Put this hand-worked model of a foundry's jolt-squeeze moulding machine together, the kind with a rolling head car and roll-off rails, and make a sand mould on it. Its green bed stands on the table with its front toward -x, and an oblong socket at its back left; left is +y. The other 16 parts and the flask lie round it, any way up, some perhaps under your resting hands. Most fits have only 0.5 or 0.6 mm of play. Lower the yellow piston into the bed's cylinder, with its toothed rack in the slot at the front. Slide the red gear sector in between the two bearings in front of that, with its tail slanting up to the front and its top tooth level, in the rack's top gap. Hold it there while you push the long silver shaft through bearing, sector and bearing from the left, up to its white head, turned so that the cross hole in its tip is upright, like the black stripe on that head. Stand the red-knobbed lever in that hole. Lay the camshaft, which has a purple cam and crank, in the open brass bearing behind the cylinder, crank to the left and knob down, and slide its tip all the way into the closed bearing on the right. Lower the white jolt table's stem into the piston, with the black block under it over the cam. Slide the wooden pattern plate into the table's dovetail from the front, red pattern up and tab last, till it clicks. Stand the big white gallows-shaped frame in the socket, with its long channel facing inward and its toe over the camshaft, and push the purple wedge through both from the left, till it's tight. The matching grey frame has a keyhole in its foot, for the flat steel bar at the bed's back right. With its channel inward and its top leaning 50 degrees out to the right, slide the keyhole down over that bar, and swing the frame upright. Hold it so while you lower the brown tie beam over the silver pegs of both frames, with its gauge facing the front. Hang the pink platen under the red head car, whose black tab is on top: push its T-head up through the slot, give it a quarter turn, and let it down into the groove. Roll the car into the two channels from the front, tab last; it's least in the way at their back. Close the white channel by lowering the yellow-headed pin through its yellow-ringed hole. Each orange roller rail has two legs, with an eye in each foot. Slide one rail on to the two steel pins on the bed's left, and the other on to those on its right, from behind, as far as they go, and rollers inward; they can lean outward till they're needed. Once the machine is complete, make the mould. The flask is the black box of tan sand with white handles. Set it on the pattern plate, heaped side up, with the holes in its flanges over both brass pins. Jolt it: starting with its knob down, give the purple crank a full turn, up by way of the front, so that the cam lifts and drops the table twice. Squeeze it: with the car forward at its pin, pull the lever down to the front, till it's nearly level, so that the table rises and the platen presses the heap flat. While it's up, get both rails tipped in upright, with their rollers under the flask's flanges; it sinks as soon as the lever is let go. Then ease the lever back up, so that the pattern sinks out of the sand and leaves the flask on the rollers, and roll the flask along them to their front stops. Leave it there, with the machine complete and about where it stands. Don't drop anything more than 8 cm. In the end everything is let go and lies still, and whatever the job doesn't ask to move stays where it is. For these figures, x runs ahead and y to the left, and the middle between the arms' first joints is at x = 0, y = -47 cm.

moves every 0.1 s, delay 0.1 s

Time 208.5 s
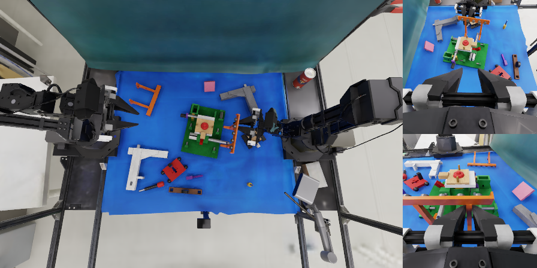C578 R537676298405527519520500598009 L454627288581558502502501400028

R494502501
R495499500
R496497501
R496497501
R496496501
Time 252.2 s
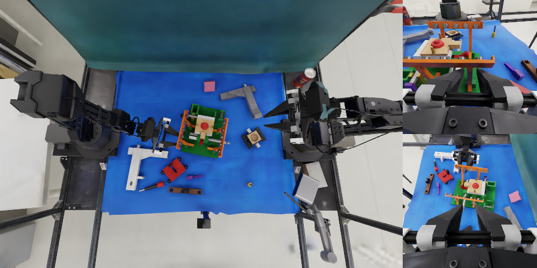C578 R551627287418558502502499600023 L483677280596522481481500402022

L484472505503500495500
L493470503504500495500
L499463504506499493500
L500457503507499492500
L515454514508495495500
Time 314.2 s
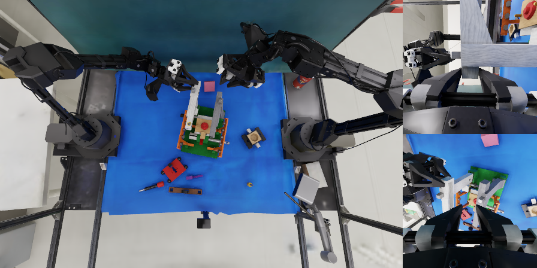C578 R522632320456590501590544494025 L500646326590500457500600500030

L500502501
L500502501
L500502501
L500503500
L500504500
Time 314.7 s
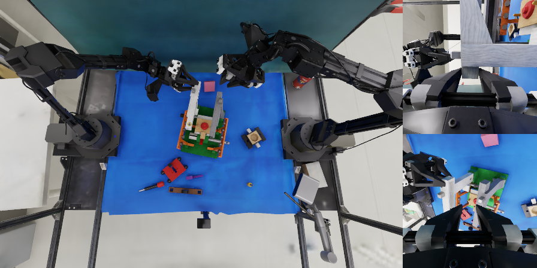C578 R522632320456590501590544494025 L500647326590500457500600501030

L500503500
L500503500
hold
hold
hold
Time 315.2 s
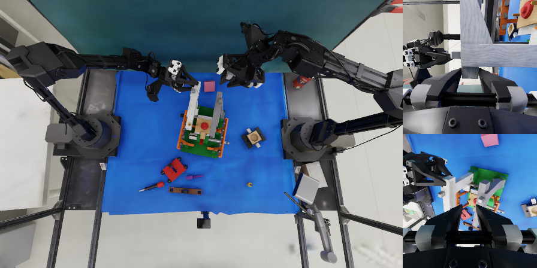C578 R522632320456590501590544494025 L500648326590500457500600500030

L500502499
L500503500
L500504500
L500506500
L499506500
L500508500
L500510500
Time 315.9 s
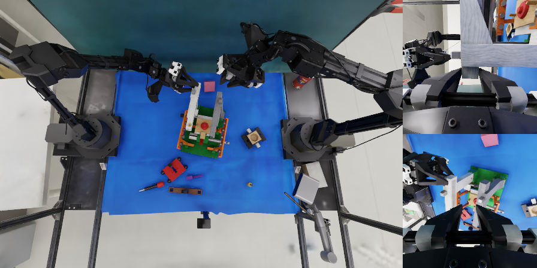C578 R522632320456590501590544494025 L500650326590500457500600501030

L499512500
L499512500
L500511500
L499507501
L499506501
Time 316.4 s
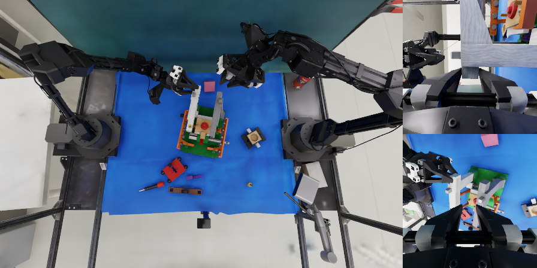C578 R522632320456590501590544494025 L500655326590500457500600501030

L500506500
L499505500
L499506499
L499506501
L499504500
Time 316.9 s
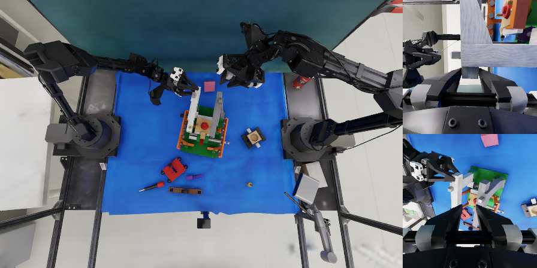C578 R522632320456590501590544494025 L500658326590500457500600500030

L499503500
L500502500
L500502499
L500503499
L500503499
L500502499
L500503498
hold
L499502499
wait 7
L500500500500500500515
L501500499500500500515
L500500500500500500512
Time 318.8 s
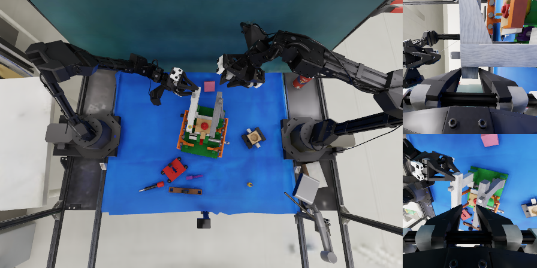C578 R522632320456590501590544494025 L500659326590501457500600501043

L501496501
L501495501
L500496501
L501496500
L501497501
L500497501
L500496502
L500497502
L500498501
L501498501
hold
hold
hold
hold
L500498501
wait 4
L491499505
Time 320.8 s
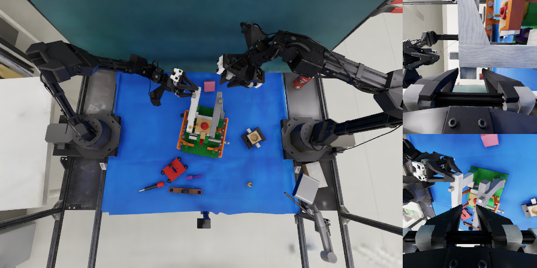C578 R522632320456590501590544494025 L500659325590500457500600500044

L482498510
L477490513504499499500
L475483513507497498500
L488471501514497497500
L502464491518496496500
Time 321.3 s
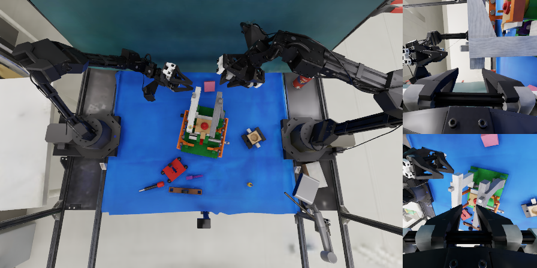C578 R522632320456590501590544494025 L494653330591500459503600507044

L510455482521496495500
L513450476522496493500
L514446471523493492500
L514445467523492492500
L517457460521491495500
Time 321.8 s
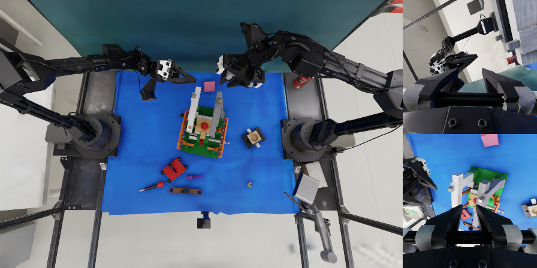C578 R522632320456590501590544494025 L498629321594502467512590541044

L520469456520490498500
L521493454516490503500
L520510454513491507500
L516531454511492514500
L513543453511493517500
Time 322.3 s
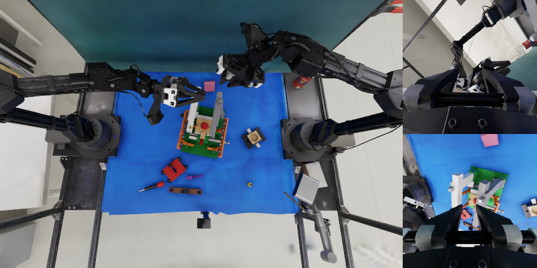C578 R522632320456590501590544494025 L506618301598509481506575566044

L506554452512496520500
L500560450513498523500
L494563455513499523500
L491561458514501522500
L486561461515502522500
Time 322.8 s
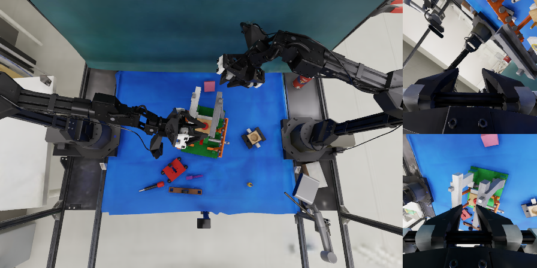C578 R522632320456590501590544494025 L506638277591539490483559579044

L483562461516504523500
L479563461516505524500
L476564460516506524500
L478561461516507521500
L480558462516508520500
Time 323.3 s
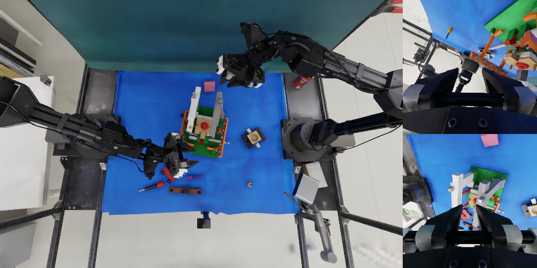C578 R522632320456590501590544494025 L497660260575566495474536590044

L481560465517509519500
L480563464517510519500
L481554471515510516500
L483545477513509513500
L489531486510506509500
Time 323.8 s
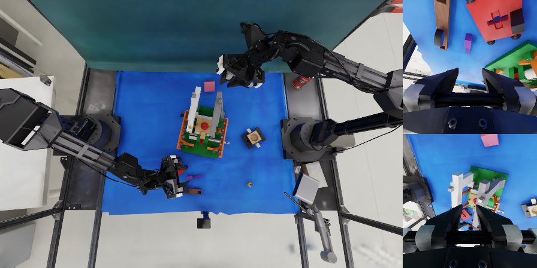C578 R522632320456590501590544494025 L488683244555583502480511597044

L492523493508504506500
L497514498505503504500
L499509501504503502500
L501507502503502501500
L500506502503502501500
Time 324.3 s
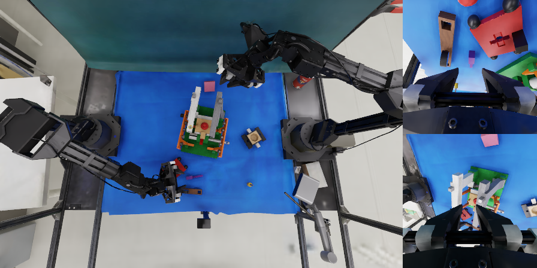C578 R522632320456590501590544494025 L485688241550586505483504598044

L500507502503502502500
L500507503503502502500
L501505502
L501502501
hold
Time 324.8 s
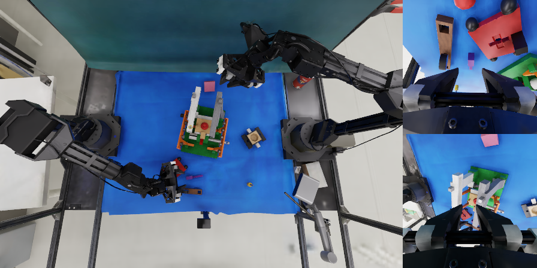C578 R522632320456590501590544494025 L485690241549587506484502599044

hold
hold
hold
hold
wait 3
L504508501500499500481
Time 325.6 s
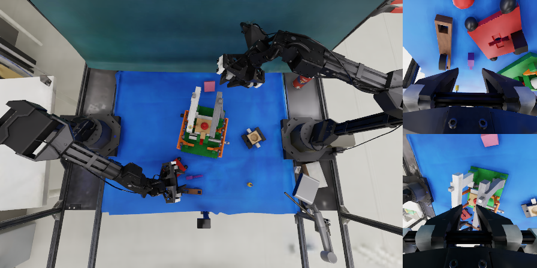C578 R522632320456590501590544494025 L486690241549587506485501599044

L507514502500500500481
L507514501500500500490
L507511501
L505509500
L505508500
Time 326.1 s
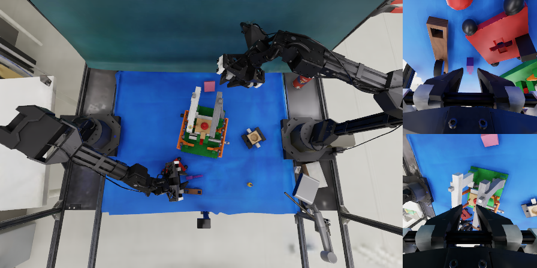C578 R522632320456590501590544494025 L488695241549587507485500599026

L505507500
L505507500
L504507501
L503504500
L502503500500499499500
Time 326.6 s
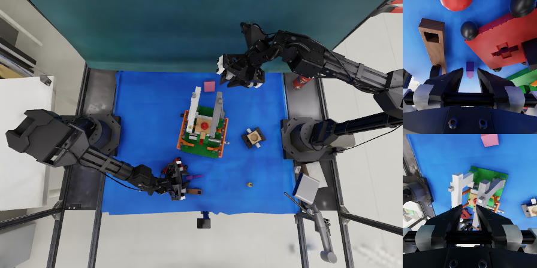C578 R522632320456590501590544494025 L490699242549587507485500599026

L502503500
hold
hold
L500499498
hold
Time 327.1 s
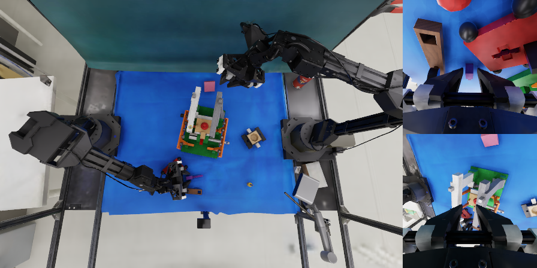C578 R522632320456590501590544494025 L490700242549587508484500599026

L501498499
hold
hold
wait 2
L500499499500500500474
L499499499500500500474
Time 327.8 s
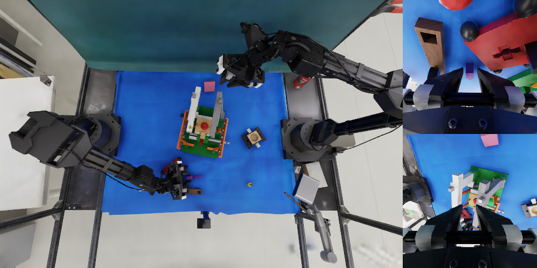C578 R522632320456590501590544494025 L491699242550587508484500599019

L499500500500500500487
L500500500500500500488
L499500500500500500488
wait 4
L500489500
L501478500
L499466498495492500490
L498460496489483500490
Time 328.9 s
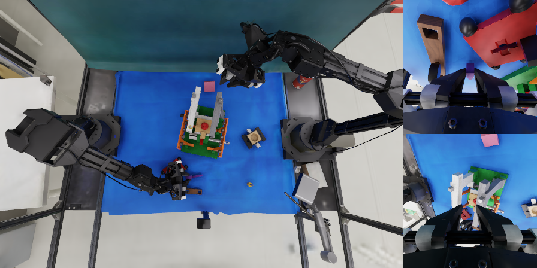C578 R522632320456590501590544494025 L490696242549587508483501598013

L493461491481471501490
L489464488476463503490
L484467483472459505490
L482467480471458506490
L480467477470457508490
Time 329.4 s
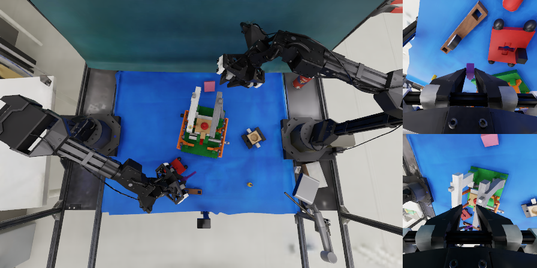C578 R522632320456590501590544494025 L484682239541591503437526573013

L479466475470458510490
L479465480470457511490
L481464485470455512490
L485465497470453514490
L491466508471452514490
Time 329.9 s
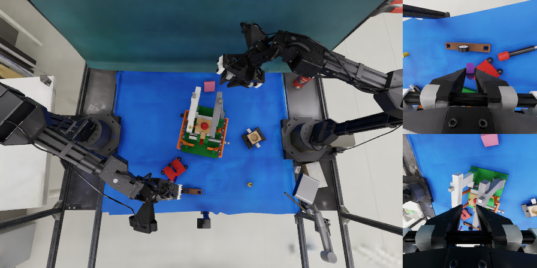C578 R522632320456590501590544494025 L473668231527595483404526493013

L497468524473450514490
L498472533474450514490
L499478544475450513490
L501481551476449512490
L500485560477448511490
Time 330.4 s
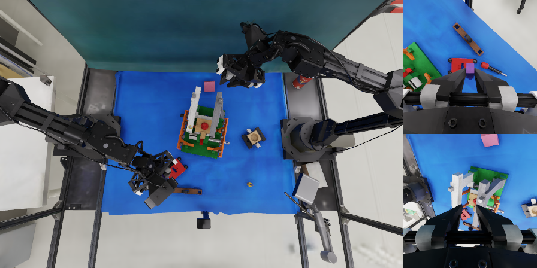C578 R522632320456590501590544494025 L472655246529590467439490422013

L499489566478448510490
L495495569479449508490
L492499570481450506490
L489503567481450505490
L487506566480449505490
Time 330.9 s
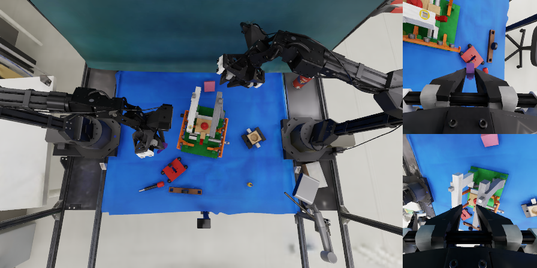C578 R522632320456590501590544494025 L470651273544584468507461408013

L486510562478448506490
L485513558476448506490
L487516553475449506490
L489518550474449506490
L493524545472450507490
